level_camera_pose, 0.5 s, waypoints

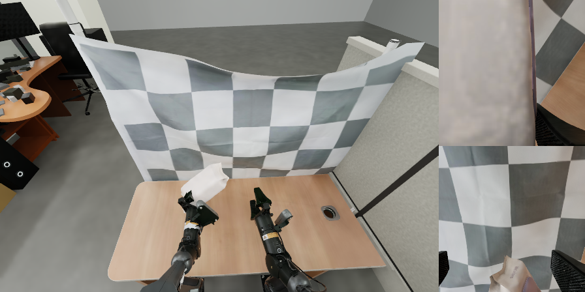R 121 629 343, -20 -7 98, -4 100 7, 99. L -122 686 385, -4 14 99, 51 85 -10, 68. Camera 857, -2 71 71, 100 3 0
R530657336480493598496600507099 L469671346496514599551585490068

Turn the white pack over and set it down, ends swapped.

R531662334481500598500600500100 L461674348486519597599508513027
